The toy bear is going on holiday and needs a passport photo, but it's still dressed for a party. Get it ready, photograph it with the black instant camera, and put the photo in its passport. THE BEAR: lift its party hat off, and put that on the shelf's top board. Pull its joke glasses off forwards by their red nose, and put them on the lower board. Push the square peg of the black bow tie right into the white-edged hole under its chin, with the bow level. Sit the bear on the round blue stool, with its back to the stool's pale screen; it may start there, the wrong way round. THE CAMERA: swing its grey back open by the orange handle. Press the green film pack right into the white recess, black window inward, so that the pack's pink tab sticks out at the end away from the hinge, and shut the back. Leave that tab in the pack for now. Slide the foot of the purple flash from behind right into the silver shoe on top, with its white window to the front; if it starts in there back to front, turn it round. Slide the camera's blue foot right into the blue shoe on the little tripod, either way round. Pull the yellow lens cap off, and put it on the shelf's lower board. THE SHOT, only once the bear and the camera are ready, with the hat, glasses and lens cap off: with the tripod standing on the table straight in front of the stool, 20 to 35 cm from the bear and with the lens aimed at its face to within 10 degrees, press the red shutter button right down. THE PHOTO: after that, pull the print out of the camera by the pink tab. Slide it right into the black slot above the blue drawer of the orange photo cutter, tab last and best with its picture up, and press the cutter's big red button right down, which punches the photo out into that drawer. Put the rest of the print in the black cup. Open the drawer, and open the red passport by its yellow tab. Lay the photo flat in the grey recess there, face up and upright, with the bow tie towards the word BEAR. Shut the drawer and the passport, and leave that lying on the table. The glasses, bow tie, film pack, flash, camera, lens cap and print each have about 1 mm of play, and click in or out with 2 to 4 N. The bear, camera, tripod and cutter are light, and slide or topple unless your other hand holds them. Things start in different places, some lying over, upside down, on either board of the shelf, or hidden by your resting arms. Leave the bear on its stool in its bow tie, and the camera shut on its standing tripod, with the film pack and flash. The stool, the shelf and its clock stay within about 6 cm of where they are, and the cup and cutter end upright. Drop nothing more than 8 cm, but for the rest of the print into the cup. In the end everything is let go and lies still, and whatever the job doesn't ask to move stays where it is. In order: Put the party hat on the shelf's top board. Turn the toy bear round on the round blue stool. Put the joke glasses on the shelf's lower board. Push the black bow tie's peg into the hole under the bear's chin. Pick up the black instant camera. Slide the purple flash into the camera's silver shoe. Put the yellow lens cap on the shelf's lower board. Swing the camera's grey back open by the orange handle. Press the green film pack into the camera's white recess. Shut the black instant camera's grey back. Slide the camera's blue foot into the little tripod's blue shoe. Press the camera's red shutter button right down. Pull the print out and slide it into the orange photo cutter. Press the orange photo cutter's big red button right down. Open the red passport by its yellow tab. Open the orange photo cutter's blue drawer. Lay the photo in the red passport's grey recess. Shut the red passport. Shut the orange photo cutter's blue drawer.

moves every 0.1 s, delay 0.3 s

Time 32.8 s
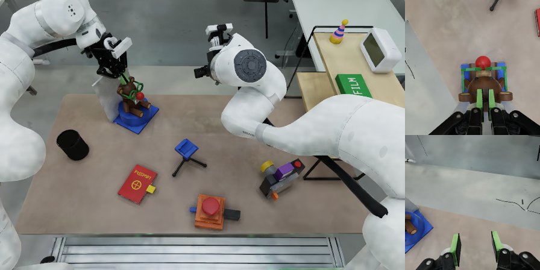C557 R503652411478569569594497533050e580589274 L432668414536591479451499413009e394608310

R467513494499487501500
R466513495499487500500
R465512495499487500500
R465513494499487501500
R467512494499487501500
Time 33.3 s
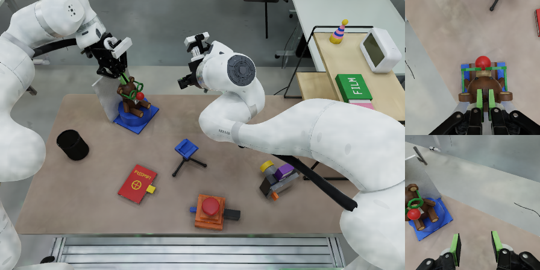C557 R486659409463569562584497554050e575592280 L432668414536591479451499413009e394608310

R467511494500487501500
R466512494500487501500
R465512495499487501500
R468511495499488501500
R480506497499492501500
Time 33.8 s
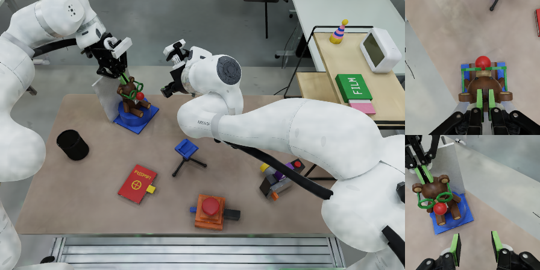C557 R469667406449570551570498572050e570598288 L432668414536591479451499413009e394608310

R484504497500494500500
R485504496500494500500
R482505496499494500500
R487505498499495501500
R490502498500496500500
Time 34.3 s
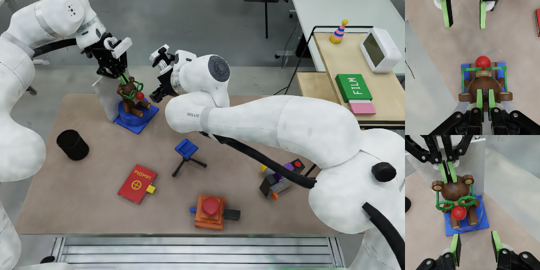C557 R457671404442570542558499581050e568603295 L432668414536591479451499413009e394608310

R491500497500496500500
R492502497500497500500
R492502499500497501500
R492502498500497501500
R492501498500497500500
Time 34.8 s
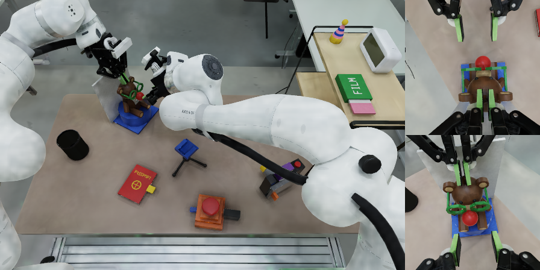C557 R452673404439570537552500585050e567606298 L432668414536591479451499413009e394608310

R496499498
R498498499
hold
hold
hold
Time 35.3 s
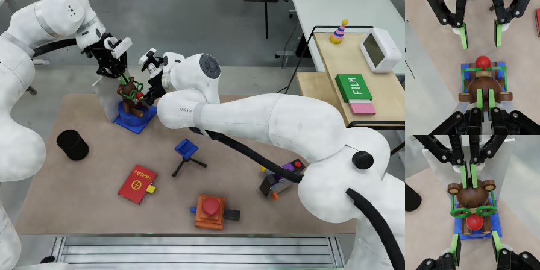C557 R450674404438570535549500587050e566609300 L432668414536591479451499413009e394608310

R493505502
R488510504
R489510504
R493507505
R495503504
R493506504
R494505502
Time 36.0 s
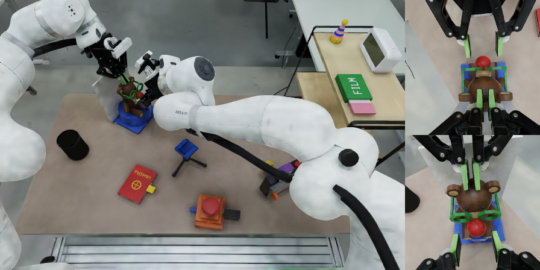C557 R447678405438570535549500587050e563612302 L432668414536591479451499413009e394608310

R496503502
R496502502
R495505503
R494506503
R496503503
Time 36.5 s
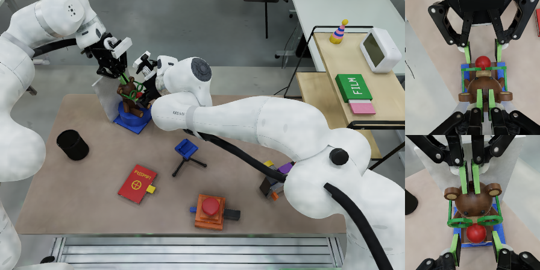C557 R444680406438570535549500587050e561615303 L432668414536591479451499413009e394608310

R498501501
hold
hold
hold
R500500500500500500460
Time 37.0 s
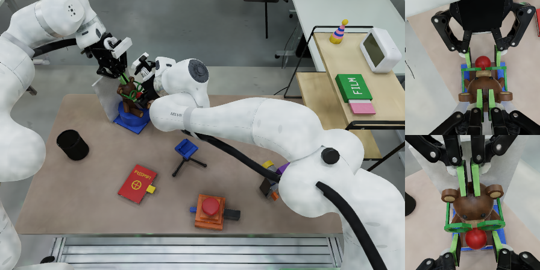C557 R443682407438570535549500587050e560617304 L432668414536591479451499413009e394608310

R500500500500500500460
R500500500500500500460
R500500500500500500463
R500500500500500500468
R500500500500500500468
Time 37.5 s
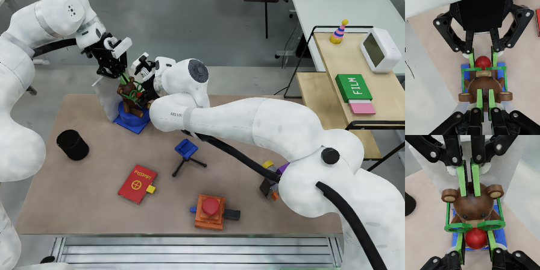C557 R443682407438570535549500587032e560617304 L432668414536591479451499413009e394608310

R500500500500500500468
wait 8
R505500497
R510500494
R518500489
R523500487
R529499485500499499490
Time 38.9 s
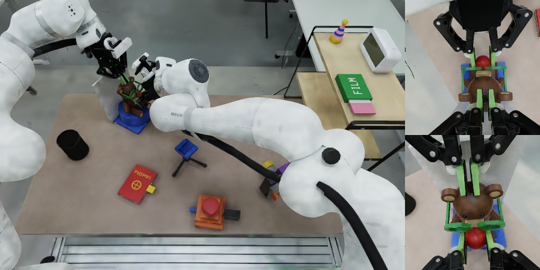C557 R444682407438570535549500587032e562614303 L432668414536591479451499413009e394608310

R532498484
R521498489500500499490
R523498492498500494490
R527498493495499489490
R532494495495500488490
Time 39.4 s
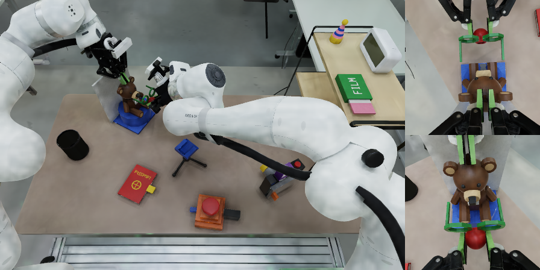C557 R457681400439571535549499587032e570605298 L432668414536591479451499413009e394608310

R532492495496500488490
R531498493495499487490
R530498494495499488490
R530492496496499488490
R532495494495499487490
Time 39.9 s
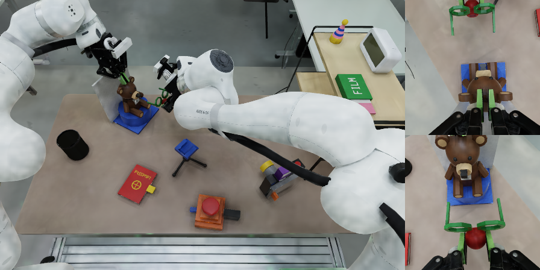C557 R472680396455585527547497588032e573599292 L432668414536591479451499413009e394608310

R530496494495500488490
R529493495496499489490
R531495494496499487490
R529496495495499488490
R529493495495499489490
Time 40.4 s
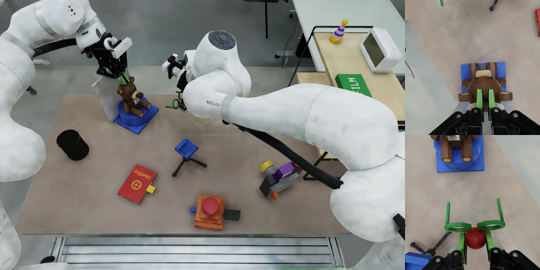C557 R487677393474595518544495589032e576596289 L432668414536591479451499413009e394608310

R531494494495499488490
R529495495496499488490
R528493495496499488490
R531494494495499487490
R528495495495499489490
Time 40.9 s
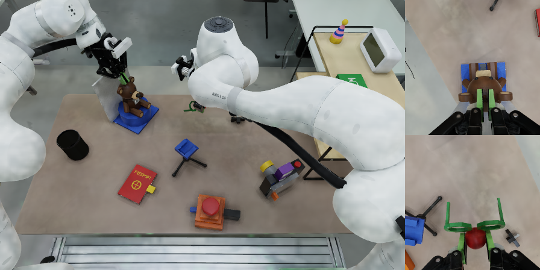C557 R504674390496599509542494591032e576596288 L432668414536591479451499413009e394608310

R527494496495499489490
R530495494495498487490
R528495495495498488490
R527494495495499489490
R531495494495499487490
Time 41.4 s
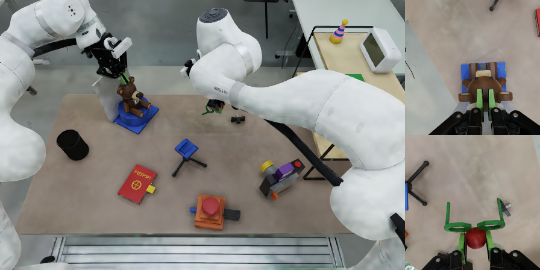C557 R520672387518598500539493592032e576597289 L432668414536591479451499413009e394608310

R528495495495499489490
R526495496495498489490
R531494495494498488490
R528494495495499489490
R527494495496499489490
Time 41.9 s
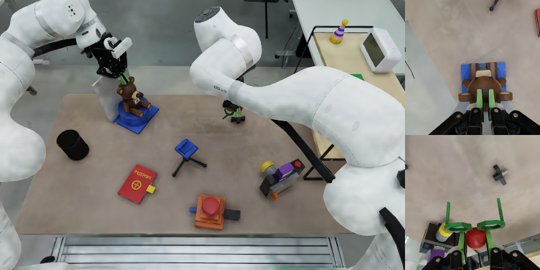C557 R535669384538592492536493593032e574598291 L432668414536591479451499413009e394608310

R531493494495498487490
R528495494495498488490
R527496495495498489490
R531494494494498488490
R528495494495499489490
